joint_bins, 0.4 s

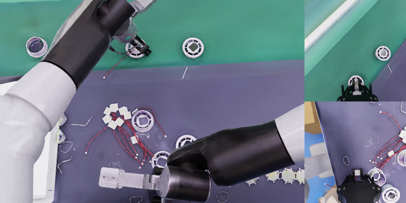R joints 85 23 -121 -121 102 42 -34, 205 12 19, 4 25 -97, 98 -19 -1, 17. L joints -78 1 103 -32 -68 54 -26, 578 22 34, 17 -20 -97, -74 -67 1, 12. Camera 172 13 976, 25 -2 -97, -7 -100 0

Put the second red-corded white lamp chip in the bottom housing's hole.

148 142 147 119 159 142 122 52 129 126 129 132 129 126 126 41
